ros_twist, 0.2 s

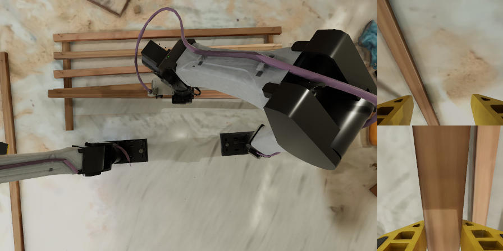R 188 -9 122, -2 -3 -100, 100 -6 -2, 27. L 46 633 120, -1 3 -100, -18 -98 -3, 52. Camera 57 -1 674, 3 -3 -100, -7 -100 3

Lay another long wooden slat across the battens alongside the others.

right_twist: {linear: {x: -0.031, y: 0.070, z: -0.110}, angular: {x: -0.01, y: 0.00, z: 0.20}}
right_gripper: {position: 0.000}
left_twist: {linear: {x: -0.193, y: 0.190, z: -0.023}, angular: {x: -0.04, y: 0.01, z: 0.54}}
left_gripper: {position: 0.053}
